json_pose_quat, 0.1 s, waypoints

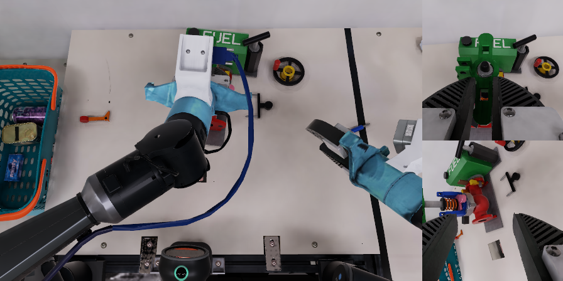R 260 -209 201, 68 44 -58, -29 -57 -77, 58. L 372 -2 232, 78 -12 -62, -13 -99 3, 18. Camera 106 -15 709, 28 1 -96, 0 -100 -1
{"right": {"position": [0.260, -0.209, 0.201], "rotation": [0.360, -0.840, 0.291, -0.282], "gripper": 0.058}, "left": {"position": [0.372, -0.002, 0.232], "rotation": [0.043, 0.898, -0.050, 0.435], "gripper": 0.018}}

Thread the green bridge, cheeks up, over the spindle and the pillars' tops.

{"right": {"position": [0.260, -0.210, 0.201], "rotation": [0.359, -0.840, 0.291, -0.284], "gripper": 0.059}, "left": {"position": [0.372, -0.003, 0.224], "rotation": [0.049, 0.898, -0.059, 0.433], "gripper": 0.000}}
